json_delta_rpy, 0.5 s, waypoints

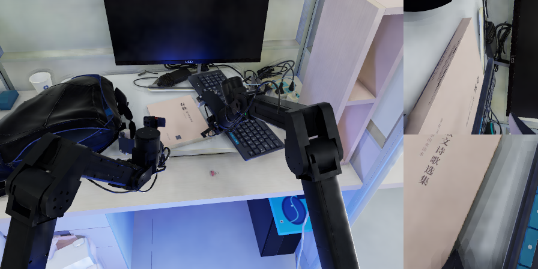R 571 -129 77, 51 37 -78, 61 -79 2, 0. L 536 40 106, 95 -15 -29, 28 -8 96, 87. Camera -138 -10 735, 72 -9 -69, -12 -99 0

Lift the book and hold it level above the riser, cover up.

{"right": {"position": {"x": -6.6, "y": 16.9, "z": 1.2}, "rotation": {"roll": 2.1, "pitch": 0.3, "yaw": 2.4}}, "left": {"position": {"x": -0.6, "y": -13.8, "z": 7.9}, "rotation": {"roll": -1.8, "pitch": -1.5, "yaw": -3.4}, "grip": 1.00}}
